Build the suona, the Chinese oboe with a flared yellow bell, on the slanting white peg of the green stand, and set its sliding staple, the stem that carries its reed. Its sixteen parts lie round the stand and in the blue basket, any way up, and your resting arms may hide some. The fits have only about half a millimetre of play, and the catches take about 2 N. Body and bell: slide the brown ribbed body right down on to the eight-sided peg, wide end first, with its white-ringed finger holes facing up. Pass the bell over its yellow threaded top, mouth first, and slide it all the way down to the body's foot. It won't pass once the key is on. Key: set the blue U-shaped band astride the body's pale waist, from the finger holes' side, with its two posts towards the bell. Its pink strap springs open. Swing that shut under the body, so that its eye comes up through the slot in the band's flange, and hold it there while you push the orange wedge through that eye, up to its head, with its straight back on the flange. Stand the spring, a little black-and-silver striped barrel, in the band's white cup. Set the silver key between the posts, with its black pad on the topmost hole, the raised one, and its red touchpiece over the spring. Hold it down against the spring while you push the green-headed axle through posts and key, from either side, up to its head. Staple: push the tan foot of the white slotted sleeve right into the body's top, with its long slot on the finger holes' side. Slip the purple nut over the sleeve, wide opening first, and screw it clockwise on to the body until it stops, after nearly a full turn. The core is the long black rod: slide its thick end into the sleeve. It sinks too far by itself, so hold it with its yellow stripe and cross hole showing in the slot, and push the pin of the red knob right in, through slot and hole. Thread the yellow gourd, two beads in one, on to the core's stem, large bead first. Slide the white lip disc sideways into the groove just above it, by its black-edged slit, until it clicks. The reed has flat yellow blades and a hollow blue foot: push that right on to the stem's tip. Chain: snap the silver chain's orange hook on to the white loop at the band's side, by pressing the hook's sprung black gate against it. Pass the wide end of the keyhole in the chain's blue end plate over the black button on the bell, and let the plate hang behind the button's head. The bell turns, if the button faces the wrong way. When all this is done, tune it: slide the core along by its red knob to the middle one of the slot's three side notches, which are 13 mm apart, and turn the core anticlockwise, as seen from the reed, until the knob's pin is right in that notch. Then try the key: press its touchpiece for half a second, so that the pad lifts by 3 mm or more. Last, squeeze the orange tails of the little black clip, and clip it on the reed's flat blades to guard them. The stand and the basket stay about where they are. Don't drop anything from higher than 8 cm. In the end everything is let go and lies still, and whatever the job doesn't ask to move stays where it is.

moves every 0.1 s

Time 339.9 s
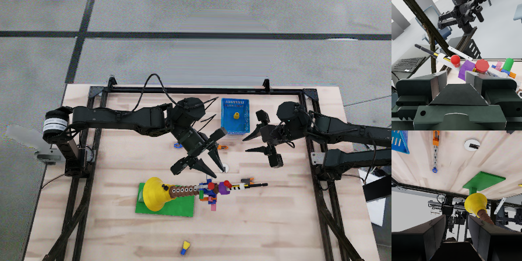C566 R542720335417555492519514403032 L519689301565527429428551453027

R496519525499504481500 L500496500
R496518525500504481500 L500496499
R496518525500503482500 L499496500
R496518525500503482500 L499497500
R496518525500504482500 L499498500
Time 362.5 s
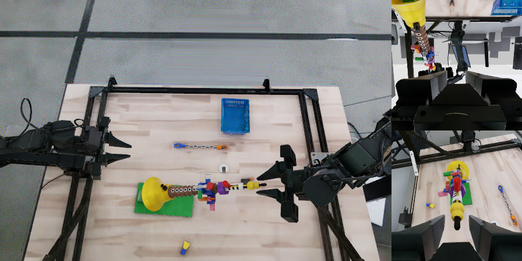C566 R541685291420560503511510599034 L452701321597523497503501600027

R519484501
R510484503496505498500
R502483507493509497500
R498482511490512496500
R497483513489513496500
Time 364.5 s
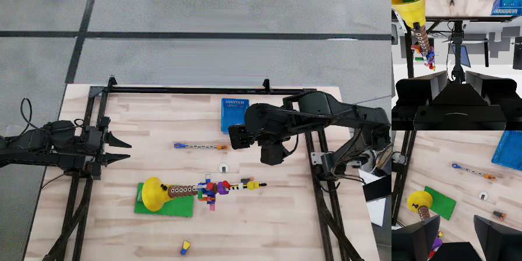C566 R531684325453587514586541531048 L452701321597523497503501600027

R491526505495506492500
R491531504495506491500
R490536504494506490500
R491536503494505490500
R493536502495505490500
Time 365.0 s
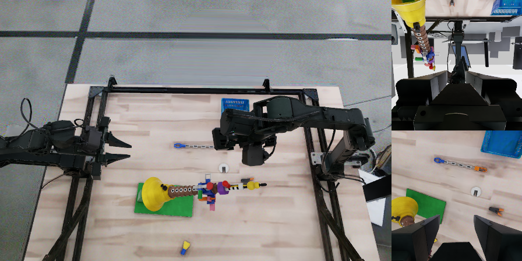C566 R527698328467594510593530520048 L452701321597523497503501600027

R495537501495505490500
R497523501497503494500
R498524500497503493500
R499530501497504491500
R500536501496505490500
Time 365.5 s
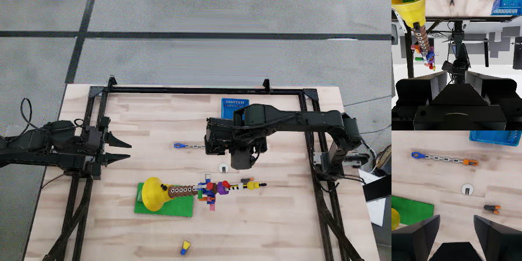C566 R526714328482598506598517512048 L452701321597523497503501600027

R499524501497503494500
R500519500498503495500
R502518500498503495500
R502518501498503494500
R501515501498502495500
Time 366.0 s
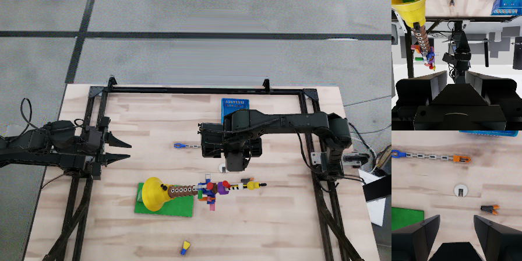C566 R527725328494600502600506505048 L452701321597523497503501600027

R501511500498501497500
R501509500499501498500
R501507500499501498500
R501506500
R501505500500501498500
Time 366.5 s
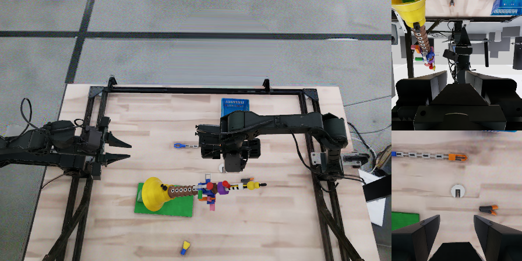C566 R527729328497600500600503503048 L452701321597523497503501600027

R501505500
R500505501499501499500
R501505500
R500503500
hold
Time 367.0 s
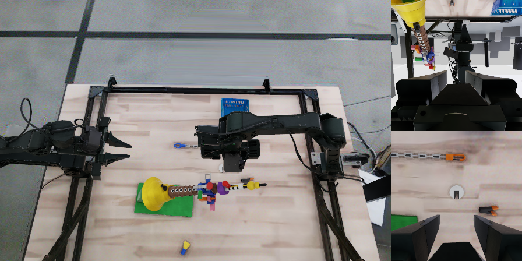C566 R527731329499600500600501502048 L452701321597523497503501600027

hold
hold
R499514499500499499500
R499529499
R500532500
R499531500500498500500
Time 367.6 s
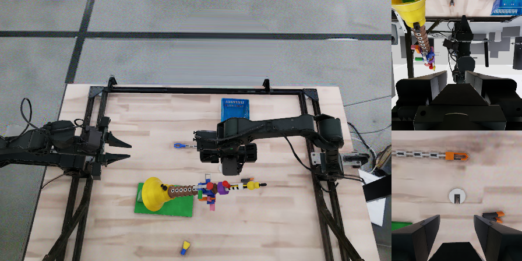C566 R527740328499600500600501502048 L452701321597523497503501600027

R499533500
R501529500
R500524500500499500500
R499522500
R500521500
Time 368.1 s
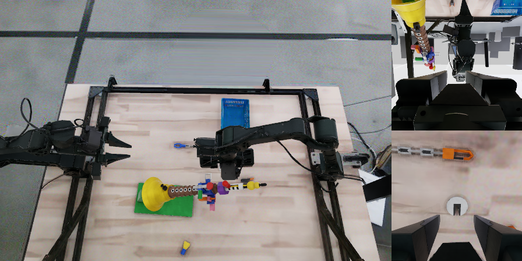C566 R527754328500600500600500505048 L452701321597523497503501600027

R500511500
R501509500
R500510500
R501511500
R501506500
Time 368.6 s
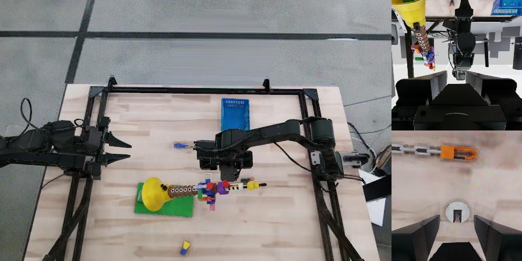C566 R527759328499600499600501505048 L452701321597523497503501600027

R501505500
R500505500
R501507500
R501506500
R501506500
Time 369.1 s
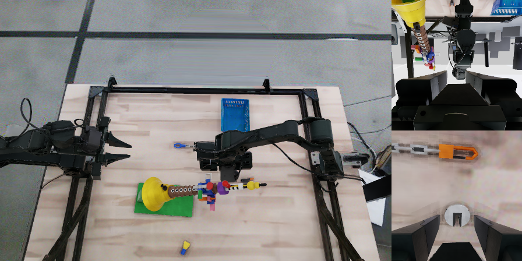C566 R527761328499600499600501505048 L452701321597523497503501600027

R500505500
R500503500
hold
hold
hold
R500500500500500500460
